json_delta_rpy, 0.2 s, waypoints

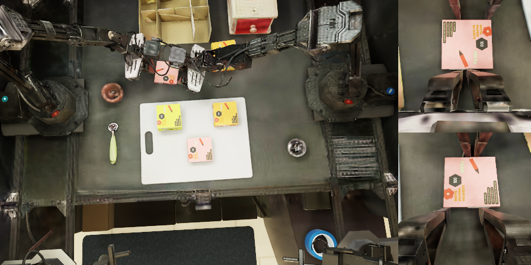R 92 56 13, 10 60 -79, 99 -17 0, 40. L 120 150 13, -10 -50 -86, -99 16 2, 4. Camera -312 13 1002, 20 -1 -98, -5 -100 0

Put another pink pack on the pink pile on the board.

{"right": {"position": {"x": 0.4, "y": 11.2, "z": 22.4}, "rotation": {"roll": 0.6, "pitch": -0.4, "yaw": 0.4}, "grip": 0.69}, "left": {"position": {"x": -7.8, "y": -7.3, "z": 9.7}, "rotation": {"roll": -0.4, "pitch": 0.1, "yaw": -0.5}, "grip": 0.06}}
